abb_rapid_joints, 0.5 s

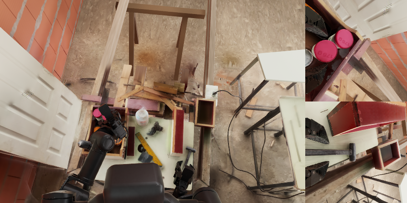R joints 44 -15 16 -112 -28 3 -40, 226 -262 21, 67 -30 -68, -42 -91 0, 43. L joints -10 10 -23 -98 59 29 76, 491 191 102, 53 37 -77, 57 -82 0, 66. Camera 60 -44 1348, 39 -2 -92, -2 -100 2
T_ROB_R: MoveAbsJ [44.3,-14.7,15.5,-112.3,-28.0,3.2,-39.5], vmax, fine, tool0;
T_ROB_R: g_MoveTo 42.7;
T_ROB_L: MoveAbsJ [-9.5,10.0,-23.1,-97.5,59.4,28.6,75.7], vmax, fine, tool0;
T_ROB_L: g_MoveTo 65.6;

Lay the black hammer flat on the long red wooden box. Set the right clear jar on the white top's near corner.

T_ROB_R: MoveAbsJ [42.0,-16.2,16.2,-110.2,-29.6,2.6,-39.8], vmax, fine, tool0;
T_ROB_R: g_MoveTo 0.0;
T_ROB_L: MoveAbsJ [-10.6,10.3,-23.7,-94.7,59.0,27.0,73.9], vmax, fine, tool0;
T_ROB_L: g_MoveTo 40.3;
